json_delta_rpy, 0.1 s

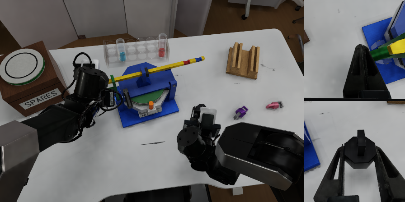R 347 -162 56, 91 -27 -32, -28 -96 0, 36. L 420 141 134, 70 -10 -70, -14 -99 0, 0. Camera 72 32 721, 45 -6 -89, -13 -99 0

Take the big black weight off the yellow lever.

{"right": {"position": {"x": -4.2, "y": -0.3, "z": -6.8}, "rotation": {"roll": 0.2, "pitch": 0.1, "yaw": -1.0}, "grip": 0.00}}
